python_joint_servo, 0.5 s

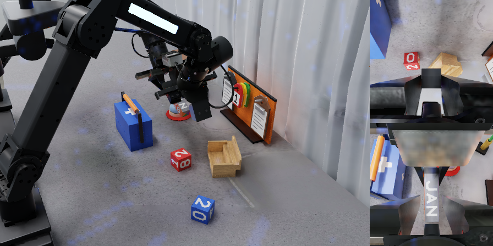R joints 11 124 95 -45 -36 105, 439 -60 148, 8 62 -78, 100 -1 9, 35. L joints -21 130 101 -40 34 64, 441 -21 139, 6 -64 -77, 100 0 7, 24. Camera 23 -833 611, 41 74 -53, 87 -49 0
right.servo_j([0.197, 2.162, 1.665, -0.784, -0.620, 1.833])
right.gripper.move(0.035)
left.servo_j([-0.370, 2.267, 1.769, -0.695, 0.600, 1.121])
left.gripper.move(0.024)

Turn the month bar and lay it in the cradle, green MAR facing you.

right.servo_j([0.154, 2.010, 1.469, -0.619, -0.635, 1.651])
right.gripper.move(0.036)
left.servo_j([-0.362, 2.328, 1.865, -0.811, 0.625, 0.807])
left.gripper.move(0.014)
